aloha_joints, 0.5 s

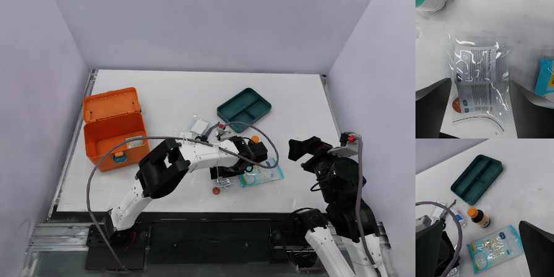R joints 14 16 37 -33 14 28, 205 -280 267, 98 -1 -19, -8 -90 -42, 86. L joints -65 126 99 -63 -30 -77, 224 -44 41, 45 22 -86, 24 -96 -12, 69. Camera -185 39 940, 52 -3 -85, -1 -100 3
[-1.134, 2.202, 1.727, -1.097, -0.521, -1.345, 0.80, 0.247, 0.284, 0.652, -0.568, 0.244, 0.491, 1.00]

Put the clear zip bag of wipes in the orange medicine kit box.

[-1.130, 2.154, 2.031, -1.361, -0.507, -1.340, 0.68, 0.247, 0.284, 0.652, -0.568, 0.244, 0.491, 1.00]
